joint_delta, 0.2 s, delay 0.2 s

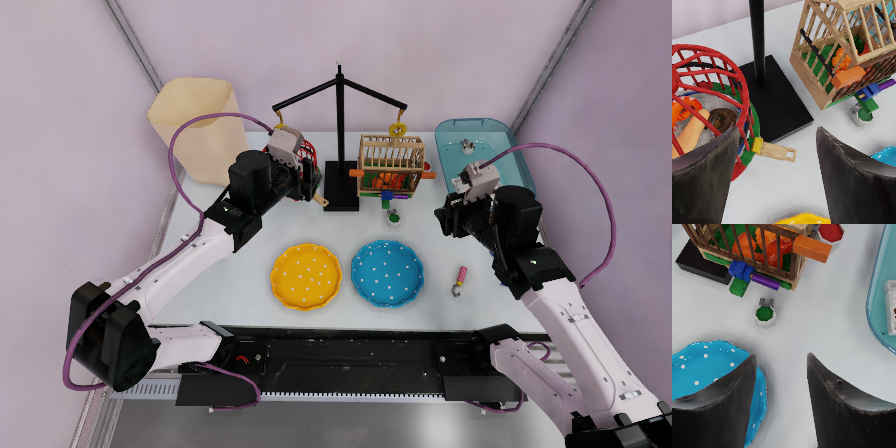R joints 13 47 43 -19 -7 -3, 284 -215 232, 86 34 -38, 36 -93 -3, 35. L joints -28 75 55 4 2 -3, 368 97 264, 83 -50 -25, -50 -87 6, 55. Camera -123 9 849, 51 3 -86, 1 -100 -3

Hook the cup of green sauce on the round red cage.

R302468575346349408501 L342601528498201387501
